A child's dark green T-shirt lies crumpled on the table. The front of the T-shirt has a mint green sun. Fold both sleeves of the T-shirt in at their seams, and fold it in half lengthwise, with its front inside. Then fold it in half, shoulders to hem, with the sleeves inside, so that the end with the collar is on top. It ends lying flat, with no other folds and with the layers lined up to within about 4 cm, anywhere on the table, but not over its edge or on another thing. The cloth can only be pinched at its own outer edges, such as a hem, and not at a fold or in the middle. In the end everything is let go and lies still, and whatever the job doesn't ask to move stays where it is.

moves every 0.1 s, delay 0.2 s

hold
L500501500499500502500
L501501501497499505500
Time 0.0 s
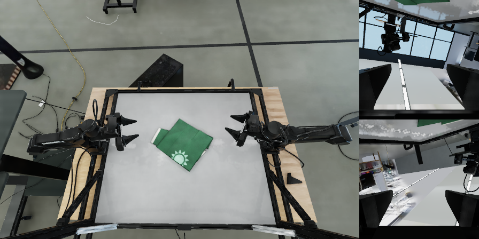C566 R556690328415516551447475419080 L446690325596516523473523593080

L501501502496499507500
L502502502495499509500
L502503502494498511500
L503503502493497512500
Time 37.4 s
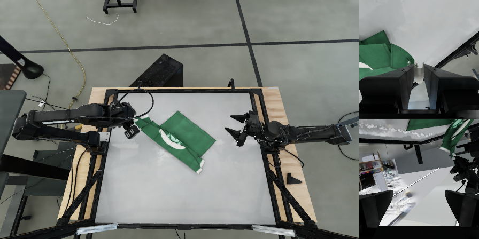C566 R556690328415516551447475419080 L434692339527585545440479577011

R494498494506495489500
R492498491507493486500
R490499489508492483500
R488500486509489481500
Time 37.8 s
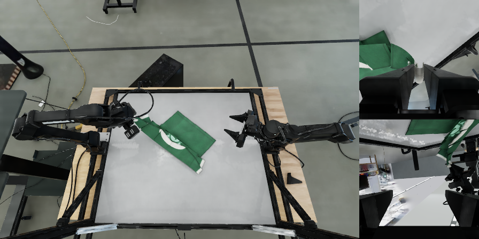C566 R554689326415524547449489414080 L434692339527585545440479577011

R486501484511487479500
R484502484512486477500
R482503481512484476500
R481507480512482475500
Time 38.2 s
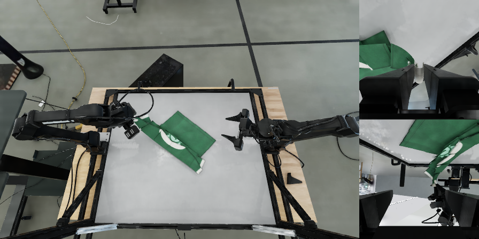C566 R550690320417543537466514407080 L434692339527585545440479577011

R480510478511480474500
R479512477510479474500
R480515476510478474500
R481518476509478475500
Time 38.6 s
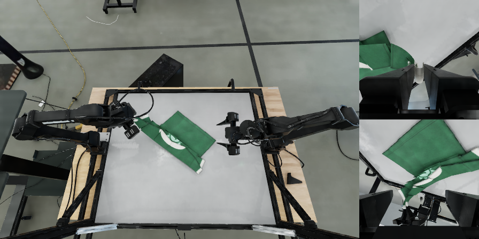C566 R544693314428564526495534406080 L434692339527585545440479577011

R482520476508478475500
R483522476507478476500
R485524476505478477500
R488525477504479478500
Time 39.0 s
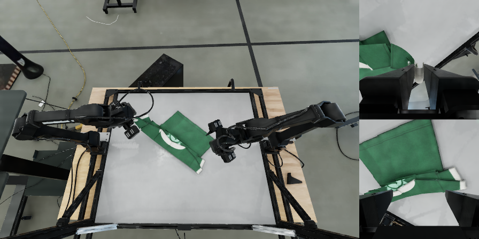C566 R537701305451586515541538417080 L434692339527585545440479577011

R490526478503480480500
R492526479502481482500
R495524481501483483500
R497521484500485485500
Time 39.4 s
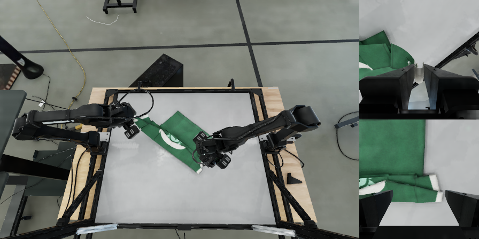C566 R533709298471595508569527432080 L434692339527585545440479577011

R498519487500488487500
R498516489500490490500
R500512492500493493500
R500507495500496496500
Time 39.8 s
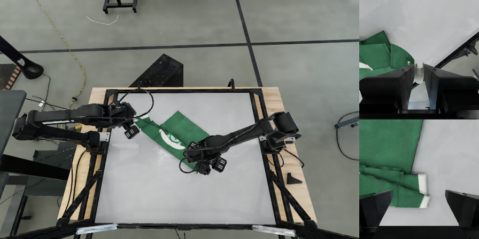C566 R532716293490599504584511448080 L434692339527585545440479577011

R500503498
hold
hold
hold
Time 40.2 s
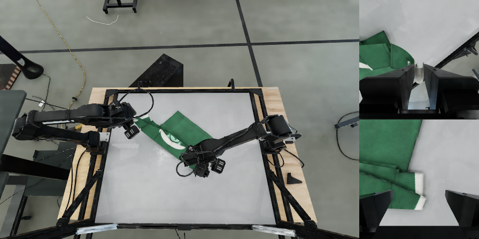C566 R532719291494600504587507452080 L434692339527585545440479577011

hold
R500502500500500500460
R500504500500500500460
R500504500500500500467
R500505500500500500486
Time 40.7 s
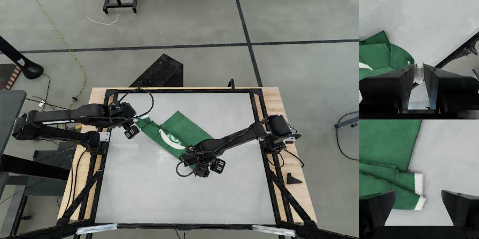C566 R532719291495600504587507452058 L434692339527585545440479577011

R500503500
R499503500
R499504500
R500505500
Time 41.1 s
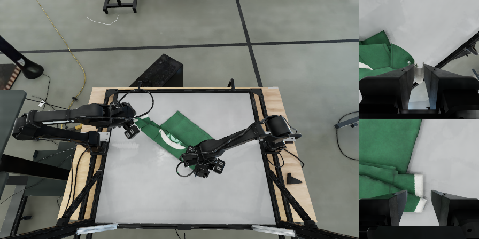C566 R532721291495600504587507452035 L434692339527585545440479577011

R501505500
R500503500
R500504500
R499504500
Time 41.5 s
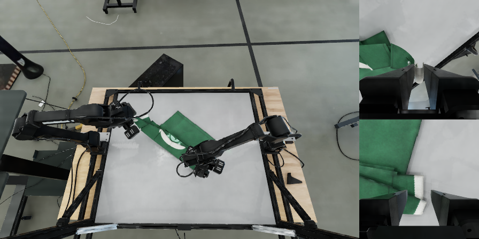C566 R532722291495600504587507452035 L434692339527585545440479577011

R500505500
R500504500
R500504500
R500503500
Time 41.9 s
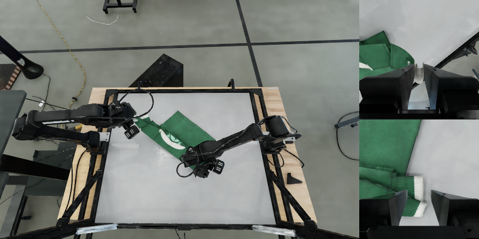C566 R532724291495600504587507452035 L434692339527585545440479577011

R500504500
R499504500
R500505500
R500504500
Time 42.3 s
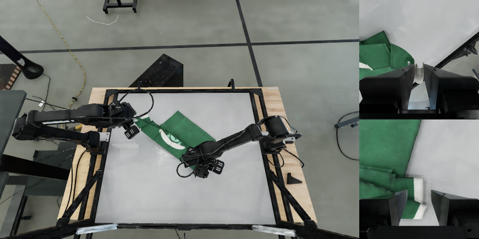C566 R532726291495600504587507452035 L434692339527585545440479577011

R500504500
R499504500
R500505500
R500500500
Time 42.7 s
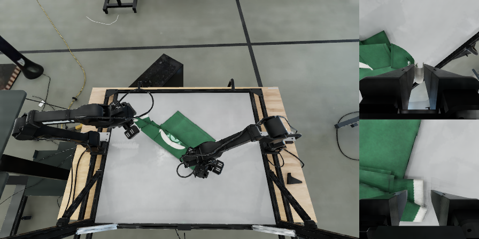C566 R532727291494600504587507452035 L434692339527585545440479577011

R500500500
hold
hold
R500501500500500501465
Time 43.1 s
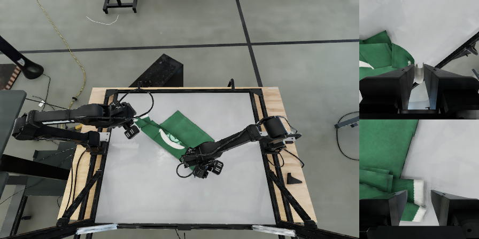C566 R531727291494600504587507452035 L434692339527585545440479577011

R500501500500500501465
R500500500500500500478
R500500500500500499489
R500500500500500500489
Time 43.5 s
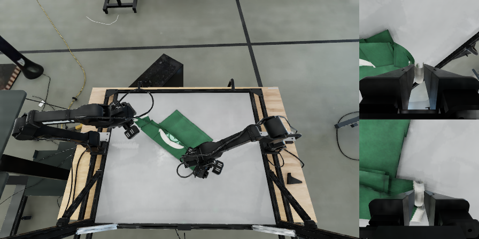C566 R531727291493600504587508452012 L434692339527585545440479577011

R500500500500500501489
hold
hold
hold
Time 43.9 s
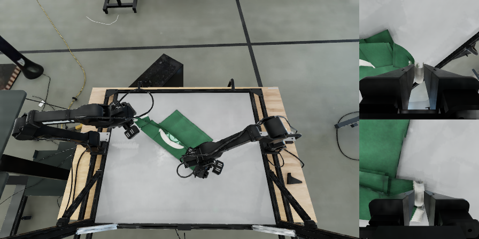C566 R531728291494600504587507452012 L434692339527585545440479577011

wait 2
R502483506497499503490
R504465511494498507490
R506458517492498510490
R508459520492498511490
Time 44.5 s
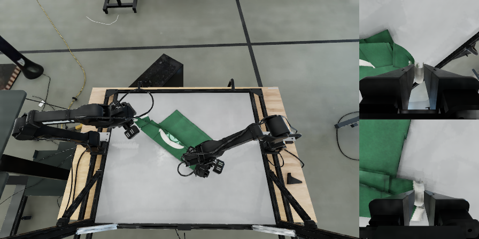C566 R532721294489599500587510452012 L434692339527585545440479577011

R509461522492498511490
R508461523492498511490
R505477514495499507490
R503492504
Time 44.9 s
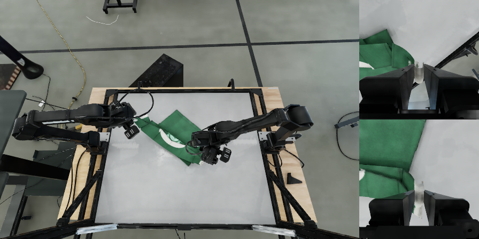C566 R535706302475596488587517453012 L434692339527585545440479577011

R501500498
hold
hold
hold
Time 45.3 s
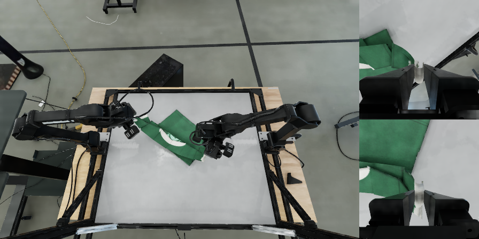C566 R536704303473595487587518453012 L434692339527585545440479577011

hold
hold
R506482516496501507490 L504487502502501491490
R511464531492502514490 L508474505504502483490
R513458537491504518490 L509468506505502480490
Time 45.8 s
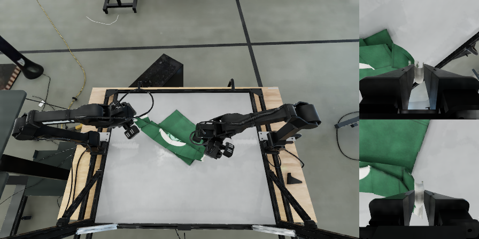C566 R537702305470594485585519451012 L434691339530584545439480577011

R513459534491506518490 L508469506505502481490
R514462532491507517490 L508470505506503481490
R513463532492507517490 L508470505507503482490
R512464531494508517490 L508471505508503483490
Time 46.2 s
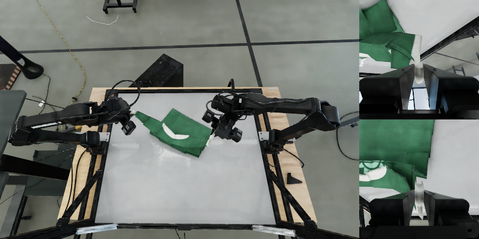C566 R541688318449583478576532443012 L438682341550571549438491578011

R512464531494509517490 L507471505508503482490
R512465530493511516490 L507473505509503483490
R511465530493512515490 L507474504509503485490
R511465529493512515490 L506474504510503486490
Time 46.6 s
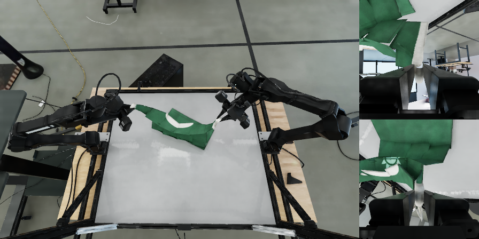C566 R546673332426564479556543429011 L442670344569548553440498580011

R511465530493513515490 L506472504511503485490
R512464531493513515490 L507471505512503485490
R512464532493513514490 L507471505513503485490
R513462533492514513490 L506471505513502485490
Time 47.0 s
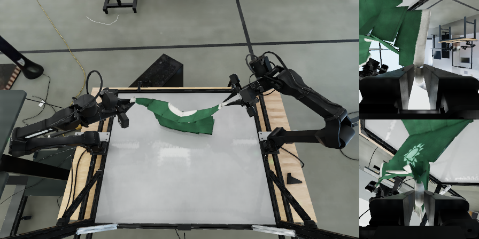C566 R550661342413547488536545418011 L445662346578528556442498582011

R513462533491515511490 L507470504513502486490
R514461535490515510490 L507469504515502487490
R514461535490514510490 L507468505516501487490
R509457534493511510490 L507466505516501488490
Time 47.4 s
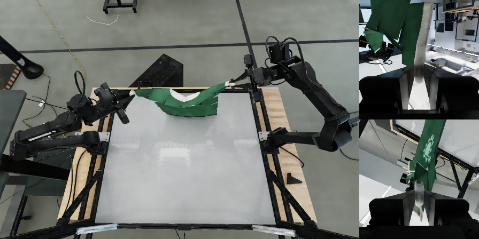C566 R555644356404529504507537408011 L448649349583498556444494583011

R504454533495509510490 L507464506515500489490
R493449528500505508490 L506462507512500491490
R485446523504501507490 L506459508510499493490
R488467511504500504490 L503475505505499497490
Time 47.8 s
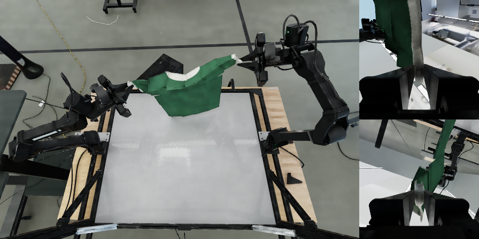C566 R556629368403518515491530405011 L451636352582476553443486581011

R496491504 L501491501
hold
hold
hold
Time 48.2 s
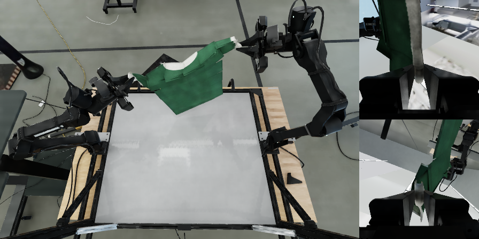C566 R553618372402513516489533406011 L453629355581471552443483580011

hold
hold
hold
hold
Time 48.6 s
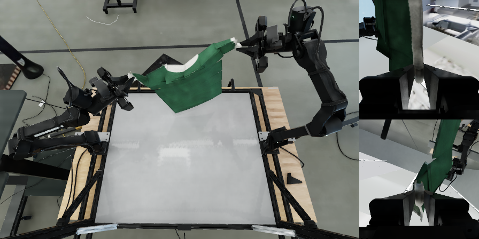C566 R553618372402513516489533406011 L453629355580471552443483580011

hold
hold
hold
hold
